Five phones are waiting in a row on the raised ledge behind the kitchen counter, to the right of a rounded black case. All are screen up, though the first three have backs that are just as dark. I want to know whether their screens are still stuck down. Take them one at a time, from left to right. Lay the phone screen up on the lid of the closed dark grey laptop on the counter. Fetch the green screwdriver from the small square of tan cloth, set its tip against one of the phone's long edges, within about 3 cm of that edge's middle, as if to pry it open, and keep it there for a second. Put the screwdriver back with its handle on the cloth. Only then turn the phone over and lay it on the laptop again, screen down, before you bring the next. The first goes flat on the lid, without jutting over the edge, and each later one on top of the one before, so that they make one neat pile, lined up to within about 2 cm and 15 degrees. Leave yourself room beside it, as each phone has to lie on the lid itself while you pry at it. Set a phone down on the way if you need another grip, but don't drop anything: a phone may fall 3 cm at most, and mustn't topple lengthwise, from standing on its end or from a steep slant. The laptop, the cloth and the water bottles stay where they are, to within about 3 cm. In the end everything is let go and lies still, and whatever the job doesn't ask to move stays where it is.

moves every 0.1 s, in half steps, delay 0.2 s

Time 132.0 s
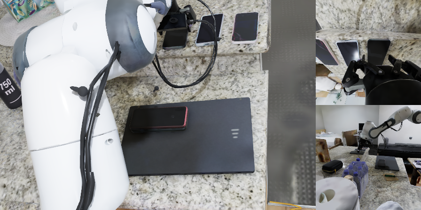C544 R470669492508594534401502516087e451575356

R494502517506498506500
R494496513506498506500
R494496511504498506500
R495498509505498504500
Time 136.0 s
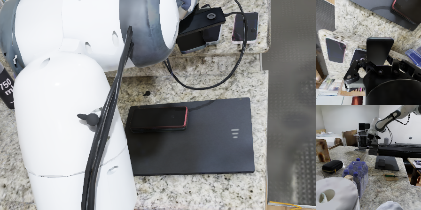C544 R481660466489594532403498474074e462556338

R551496317507426498490
R546506319507424498490
R540516323506424500490
R526540333506422500490
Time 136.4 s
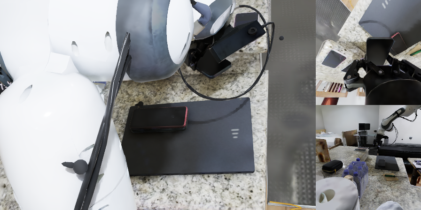C544 R491662436475594525424497436074e467546323

R514560342508422501490
R498586358508424501490
R488604371506426500490
R484608393507436498490
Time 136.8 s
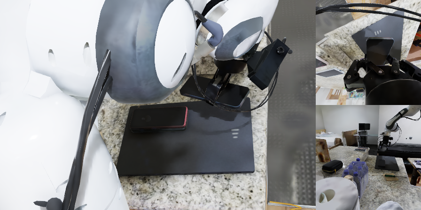C544 R494670413467593515451496413074e468543316

R488608413507444498490
R502594452508464496490
R513580481506480496490
R520552505506492496490
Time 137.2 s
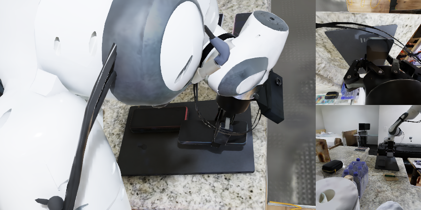C544 R489687393461592503485497401074e470544317

R519528517506498496490
R520510522508500496490
R521500526508502496490
R521508526508502496490
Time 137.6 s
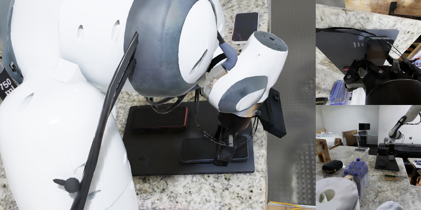C544 R489693390461592500490496401074e472546321

R521518526508502496490
R516518522506502496490
R511518518
R509512518
